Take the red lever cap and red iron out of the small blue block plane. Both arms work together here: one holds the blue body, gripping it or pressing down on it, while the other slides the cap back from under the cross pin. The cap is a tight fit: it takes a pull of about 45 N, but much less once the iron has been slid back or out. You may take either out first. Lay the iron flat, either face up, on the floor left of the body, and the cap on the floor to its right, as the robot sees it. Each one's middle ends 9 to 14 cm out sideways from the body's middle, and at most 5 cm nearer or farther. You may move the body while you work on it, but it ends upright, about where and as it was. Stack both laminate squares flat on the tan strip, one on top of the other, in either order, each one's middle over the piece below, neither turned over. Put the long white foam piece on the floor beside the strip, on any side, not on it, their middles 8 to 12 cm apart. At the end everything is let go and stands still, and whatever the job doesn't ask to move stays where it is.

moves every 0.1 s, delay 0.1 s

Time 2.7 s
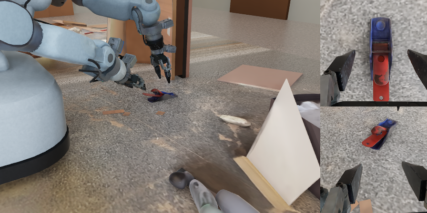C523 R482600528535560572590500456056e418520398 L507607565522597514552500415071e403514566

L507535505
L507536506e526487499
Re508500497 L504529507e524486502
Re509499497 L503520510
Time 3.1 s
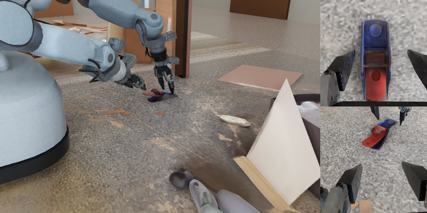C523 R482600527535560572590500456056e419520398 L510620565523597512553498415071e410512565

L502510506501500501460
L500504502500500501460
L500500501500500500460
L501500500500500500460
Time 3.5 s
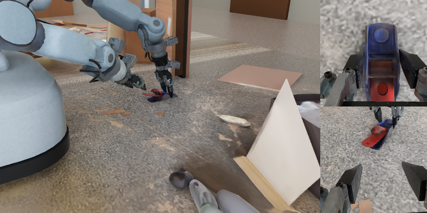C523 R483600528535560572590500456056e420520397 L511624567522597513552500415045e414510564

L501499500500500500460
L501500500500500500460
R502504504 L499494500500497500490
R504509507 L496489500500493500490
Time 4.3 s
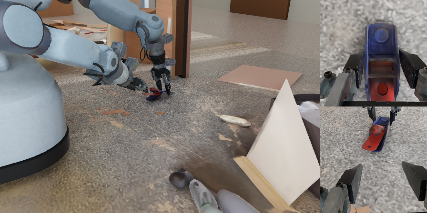C523 R484604531535560572590500456056e423522402 L506622567517597519573500431045e411512563

R503513509e515505509 L489499499500480499490
R504514510 L493501495499484499490
R506516512 L496505498499489500490
R507517516500500501500 L499508498499494500490
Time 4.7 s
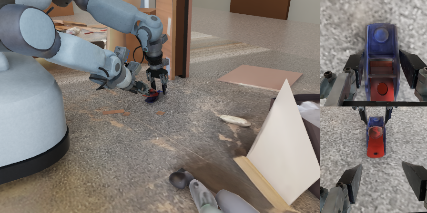C523 R486609535535560572590500456056e427524406 L501622568512597523588501453045e409515561

R508519519 L500505500
R510520520e519507524 L500501500e502496506
R508518518e521505520 Le502495508
R508515514 L502499500
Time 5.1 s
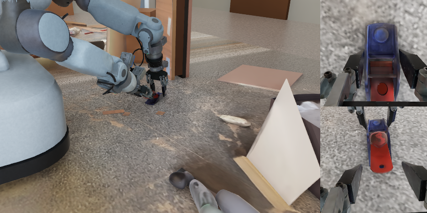C523 R490616543535560572590501456056e432527415 L500624567510597523590501456045e410514560

R503509508
R500504502
R499501500
R498501500
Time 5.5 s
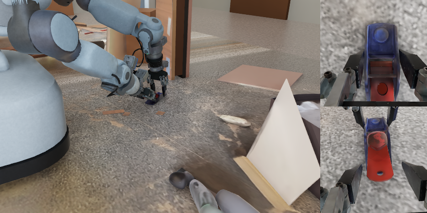C523 R492619546535560572590500456056e435528419 L500624567511597523590501456045e411514560

hold
R498501500
R497500501
R497500501501499500460
R499500500500499500460e505499498
R500501499500500500460
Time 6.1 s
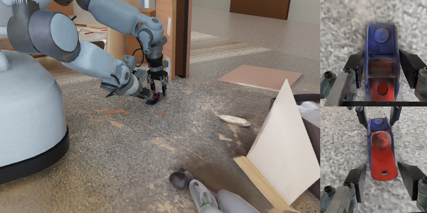C523 R491619546534559573590501457038e435528419 L500624567511597523590501456045e411514561

R500501500500500500470
R500501500500500500470
R501501499500500500470
R499499496
R498498494
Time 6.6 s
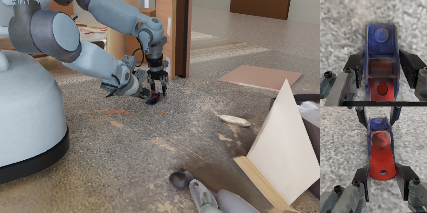C523 R491619546534559573590501457031e436528418 L500624567511597523590501456045e411514560

R497497492
R495496493e507497489 L500500503
R495497495e507497491 L500500506
R495499499 L499500509
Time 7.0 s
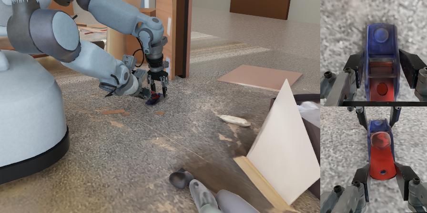C523 R490618543535559573590501456031e436527416 L501624565511597522590500456045e411514560

L499500505
hold
hold
R500500499500500500518
R500500500500500500518
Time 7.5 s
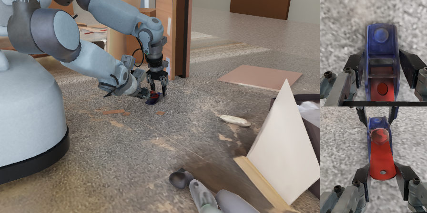C523 R490617543534559573590501457031e437527415 L500624567511597523590501456045e411514561

R500500500500500500516
R500500500500500500505
hold
hold
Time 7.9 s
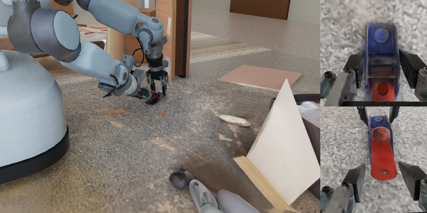C523 R489618543534559573590501457047e437527415 L501624567511597523590501456045e411514561

hold
R505499509
R509498518
R512497526
R512498528
R510499523e517502520
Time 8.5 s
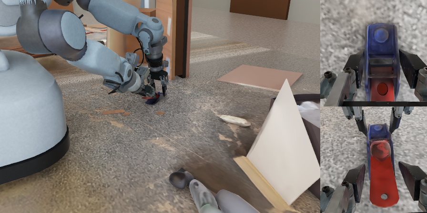C523 R493617551534559573590501457047e440528420 L501624567511597523590501456045e411514561

R508499517e517500514
R504501508499500499460
R501501502499500500460
R498501501500499500464
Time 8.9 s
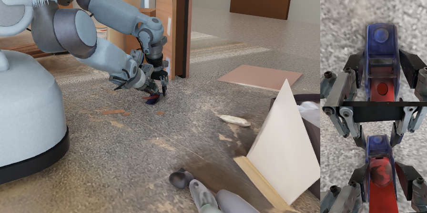C523 R496616556535559573590500456032e444528426 L501624567511597523590500456045e411514561

R499501500500500500473
R499501500500500500473
R499501500500500500473
R498499496
R496498493
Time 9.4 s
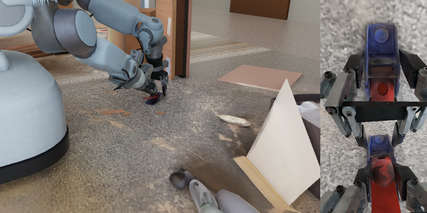C523 R496616556535559573590501457028e444528425 L501624567511597523590501456045e411514561

R495497491
R494495491e505497487 L500500503
R494494491e507496486 L499500505
R495494491 L500500504
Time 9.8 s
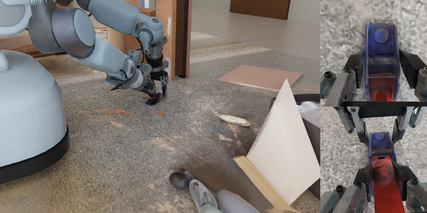C523 R494615553535560572590501456028e444528421 L501624566511597523590500456045e411514560

R495492492 L500500503
R494491492
R496493496
R499496500
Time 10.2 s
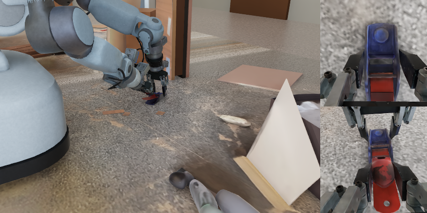C523 R492613549534560573590500457028e445527417 L501624567511597523590501456045e411514561

R501498501
R501498500
hold
hold
hold
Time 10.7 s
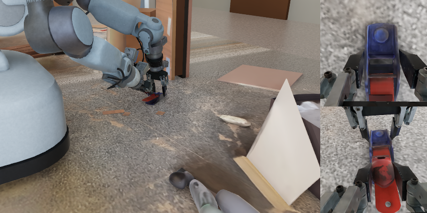C523 R492612549534559573590500457028e444526416 L501624567511597523590501456045e411514561

hold
R508490498 L502495499500504500490
R516481495502500499490 L504490499500507500490
R540486489507500496490 L511491499500515500490
R558498483510500495490 L516495498500522499490
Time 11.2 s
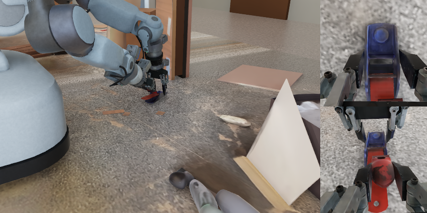C523 R496608548534557575591501458028e447525414 L502622567513597522586500449045e410513563

R567510475507501495490 L516498499500525500490
R570509475507502495490 L511502500501526501490
R544517484505501497490 L513501501501521500490
R526526488502501498490 L510502501501517501490
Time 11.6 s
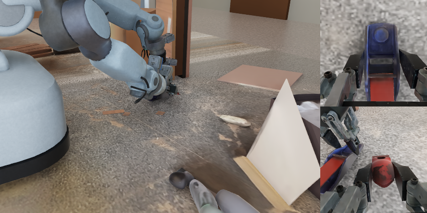C523 R519610540538545581591500458028e454524415 L509621566520597516563499423045e413509567

R509526495 L504506501501510501490e513487506
R505523497 L502509500500505500490e512490503
R502513499 L501506502501503500490
R500505500 L499502503
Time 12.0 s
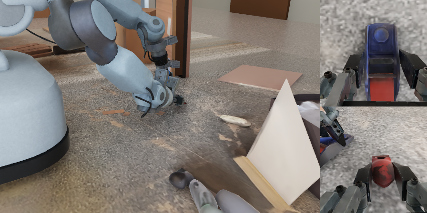C523 R523619538539543581590500457028e456525421 L511624566522597513553499415045e417505569

R499500501500500500525 L501500500500500501518
R499499502500500500525 L501500499500500501518
R499500502500500500522 L500500498500501500517
R499501500500500500507 L498501498500501500506
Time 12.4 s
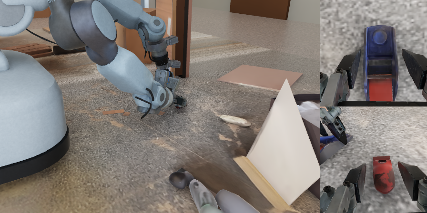C523 R523619538539543581590500457048e456525422 L511623567522597513552500415059e418505569

L498502499
L498501499
hold
hold
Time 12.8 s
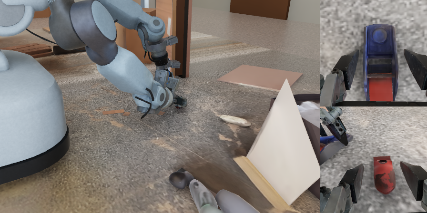C523 R523619538539543581590500457052e456525422 L511624567522597513552500415062e417505569

R499487497 L498499500
R498473495 L496498499500500501500
R507468490500507506513 L493496496499500502500
R517470486500515511513 L492494493498500503500
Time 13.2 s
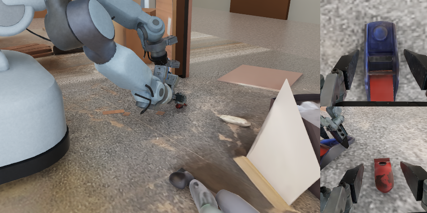C523 R523614536539546580589501455054e455524416 L510623566521597513552500415062e417505570

R525479484499519514509 L491491492498500503500e499492511
R528489484499520515500 L490490491498500502500e498491514
R530493484499520515500 L489488494499501502500
R529496483499521516500 L487488491498500503500
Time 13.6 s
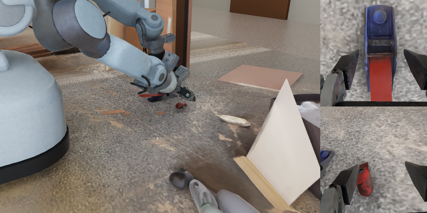C523 R531610528548557567572517433064e451524412 L505620563517598511552500415062e415503573

R530496482499521516500e490507516 L488487489497500504500
R530496482499521515500 L489487489497501503500e499491511
R532496481499522515500 L490489491497501503500e500489513
R532495482499521516500 L490489494499501503500
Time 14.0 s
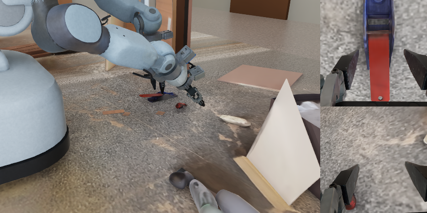C523 R541611520550571549543529415064e448526418 L499616559511599507553500415062e413501577

R532495482499521516500e516501523 L490490493499500502500
R532497480498522515500e522498523 L490491492498500502500
R531498480497521515500 L492491493498500502500e502489509
R530499482498521516500 L493492493498500502500e504487510
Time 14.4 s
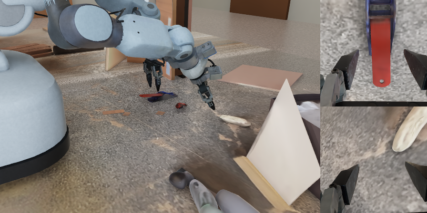C523 R551611512544584532508532406064e454526428 L494613557507600504553500415062e412499580

R530499481499521516500e531491529 L494492497499501502500
R530500480499521516500e538486524 L493493497
R528500479497519514500 L495494497499501501500
R524499483498517513500 L496495496e504491505
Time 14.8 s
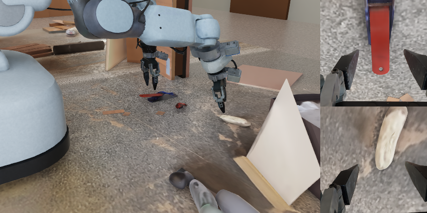C523 R561611505531593519474527407064e465523440 L491610555504600503552500415062e413496583

R516501490500513510500e530483512 L497496498499500501500e506489506
R512501491500509507500e526485502 L498496500
R506502492498504503500 L500497500
R501501498
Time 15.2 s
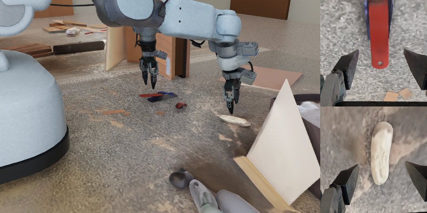C523 R567611500522597513456522413064e476517445 L490609554503600501552500415062e413493585

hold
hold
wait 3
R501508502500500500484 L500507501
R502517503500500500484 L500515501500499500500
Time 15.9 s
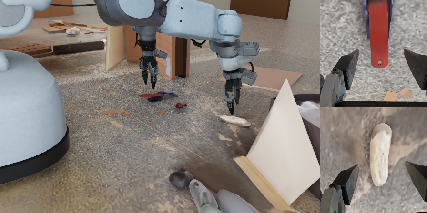C523 R568611500521597513455522413062e477516446 L490609554503600501552500415062e414493584

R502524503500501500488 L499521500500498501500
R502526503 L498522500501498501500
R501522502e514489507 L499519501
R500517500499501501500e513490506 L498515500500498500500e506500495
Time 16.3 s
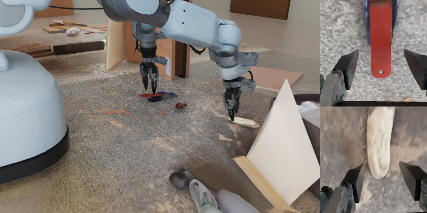C523 R568620503522597514454523414048e480514450 L490616554503600502554500416062e415496581

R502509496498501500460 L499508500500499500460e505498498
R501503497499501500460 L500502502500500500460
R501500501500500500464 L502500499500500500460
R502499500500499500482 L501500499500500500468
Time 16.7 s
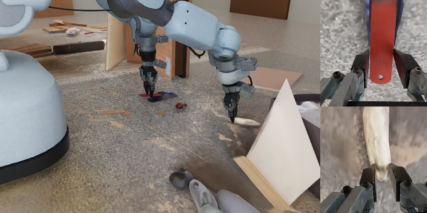C523 R568623502521597512453521414015e482512451 L490619555503600502555501417032e416496580

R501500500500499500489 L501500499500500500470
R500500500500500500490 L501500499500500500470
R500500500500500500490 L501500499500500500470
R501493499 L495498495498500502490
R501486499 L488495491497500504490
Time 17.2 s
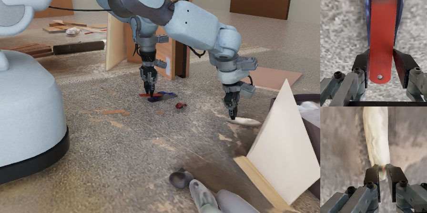C523 R568623502521597512454521414011e482512451 L489619554502600502555501417031e416496581

R501480501 L486488494497500504490
R502477502 L487482497498500503490
R502480502 L492481501
R502485501e502500487 L496484500e498486513
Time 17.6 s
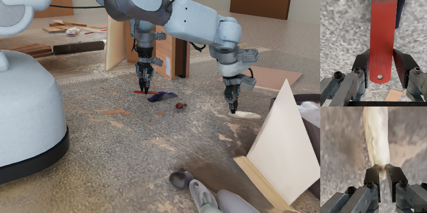C523 R568617502521597512454520414011e481514448 L484615553497600499556501417031e414494583

R501493501e504499490 L498491500e501489508
R502498498 L500496502
hold
hold
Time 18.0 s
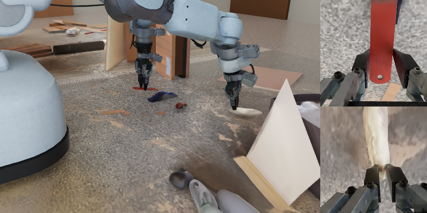C523 R569613502521597512454521414011e481514445 L483611553497600499555501417031e414491586

hold
R485499500500498500490 L499501505500501499490
R469499500499496500490 L499501509501501498490
R450500500499494500490 L499502516502501498490
R440498501499492500490 L500502518502501496490
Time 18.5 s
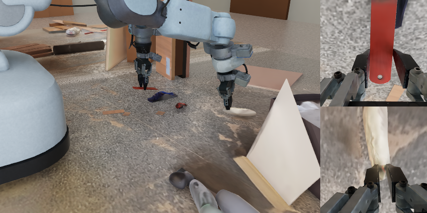C523 R560613502521597512456520412011e476517440 L483611555499600499555500416031e412490588

R434497501499491500490 L500503525503501495490
R434497502499491500490e468512466 L499504528504501495490e491491512
R434496502498491500490e471508468 L500503528504501494490e491490511
R434496501498491500490 L499503530504501494490
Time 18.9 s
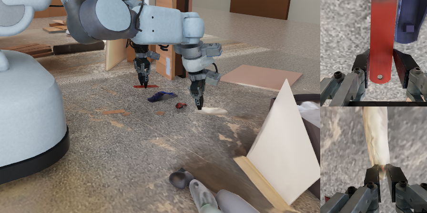C523 R534613501518598511467517407011e461524428 L484613565506600504553500415031e409488591

R433497502499491500490 L498503530503501495490
R433497500498491500490 L499503528503501495490
R432497500498491501490 L500504525503501495490
R432497501499491501490 L499506521503501496490
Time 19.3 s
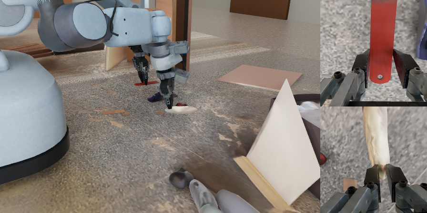C523 R508612501517598510478514403011e449526418 L484614577515599508552499415031e404486595

R432498500499491500490 L499509515502500497490
R431498500498491501490e479498482 L498512512502500498490
R430497500498492501490e481498486 L497512507
R433497500498491500490 L498511503
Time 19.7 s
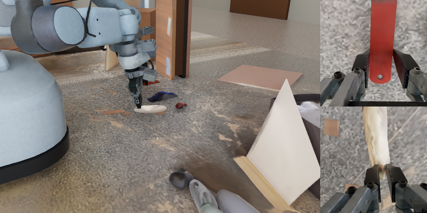C523 R481611501515598509490511401010e439526412 L484617584519598511551500414031e402487596

R433500499498491501490 L500510500
R435501501499492502490 L500510500
R455512500499495501490 L499511501
R474522500499497501491 L499510500
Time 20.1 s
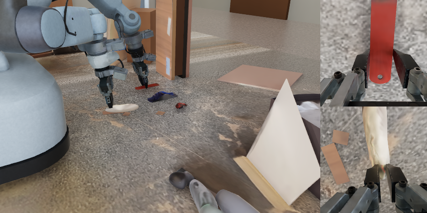C523 R456612501514599508501508400010e431525409 L484621584519597511551500414031e403488594

R491525498 L499509500
R497523497 L499507500
R500513499 L500504500
R500505499e505500500 L500502500
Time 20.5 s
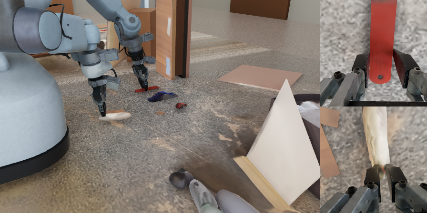C523 R452620501513599508503507400010e430526409 L483624584519598511551500414031e404490593

R500500501501500500540e505500499 L500501499500500500522
R501500500500500500540 L500501499500500500522
R501500500500500500535 L500501499500500500519
R500500501500500500516 L500501499500500500506
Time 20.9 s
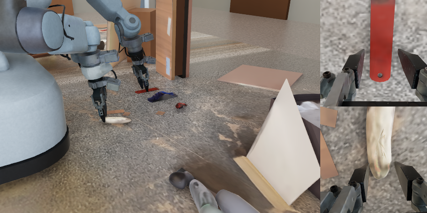C523 R452621501513599508503508400042e431525409 L484624584519598512552500414049e404490593

R501500500500500500505
hold
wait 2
R502488501500499500500 L499488500
R504475502500497500500 L499477500
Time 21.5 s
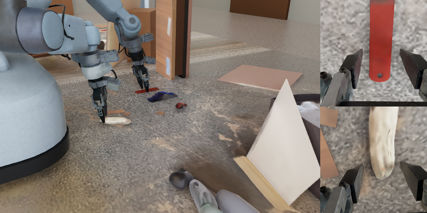C523 R452620501512599508503507400051e432526410 L483624584519598512552500414051e403489593

R520481510500487499500 L496461502501504496529
R535493517500478498500 L493452503501508493529
R544502517500476497500 L483447505503514488521
R542505517499475498500 L480444506504518485506
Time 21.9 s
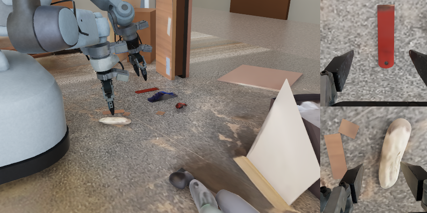C523 R461615506511599510525507403051e441525411 L481608587527595513545499411077e392481602

R542506515498475498500 L473445504503519485500e428467520
R543505516499475498500e559486516 L477444504503519484500e427468511
R542506515498475498500e562481517 L479449504503516486500
R545505514498475497500 L482454503503514488500
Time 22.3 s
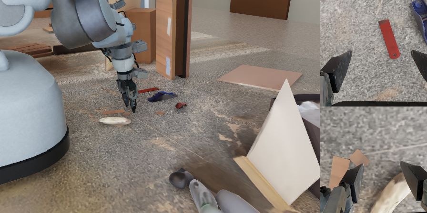C523 R477617513508599513558506419051e462521417 L471586592551586508519499402080e366467609

R543505515498475497500 L487467502502510491500
R545506512498475497500e581447536 L490479503501506494500
R543506510498477497500e568446539 L496490500500503497500
R542505507497480496500 L498497501
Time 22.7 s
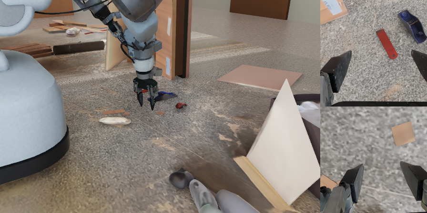C523 R492618521504599516583505445051e489506428 L467575594561579503505500400080e352459609

R530504504497486497500
R519503503498490498500
R510502500499495498500
R504502498
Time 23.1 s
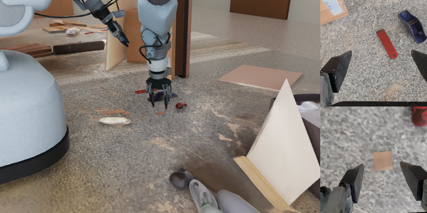C523 R503619524505599514592501461051e501495438 L466574594561579503505500400080e351458609

hold
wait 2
R499504499
R499507499
R498506499e506491509
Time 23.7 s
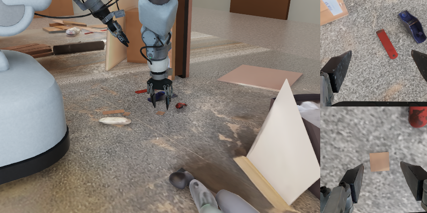C523 R503620524505599514592500462051e501494439 L466574594561579503505500400080e351458609

R498506499500499501500e508488512
R502506499
R503505498
R501504499e505490510
